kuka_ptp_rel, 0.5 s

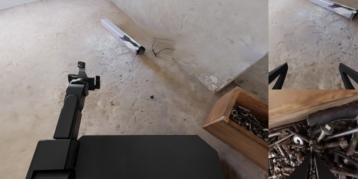R joints 3 41 -34 -45 -37 -2 60, 303 -711 156, 13 -18 -98, -82 -58 0, 7. L joints 5 -8 1 85 0 0 -35, 598 275 237, 82 10 -57, 2 -99 -14, 99. Torso joints 320. Base. Camera 219 24 765, 50 0 -87, 0 -100 0

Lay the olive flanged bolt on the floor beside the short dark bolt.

R: PTP_REL {A1 2.91, A2 -1.29, A3 -1.23, A4 -7.91, A5 -0.44, A6 -4.28, A7 7.08}
R: GRIP(0.0)
